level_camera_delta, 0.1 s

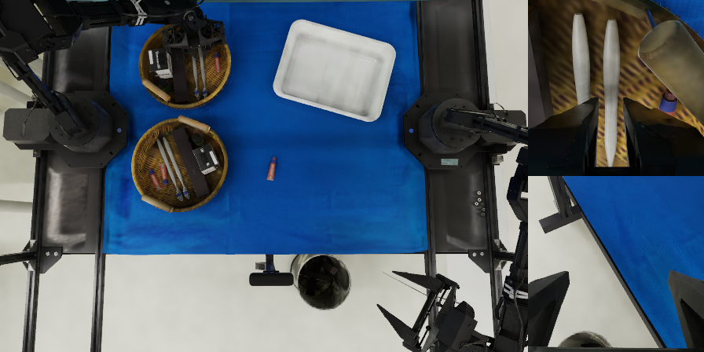R 262 754 -144, -73 54 41, 49 0 87, 69. L -167 929 446, 1 100 1, 99 -2 15, 15. Camera 958, 1 99 12, 100 -1 0

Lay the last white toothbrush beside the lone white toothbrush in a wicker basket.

R500500500500500500501 L498491500498500502499
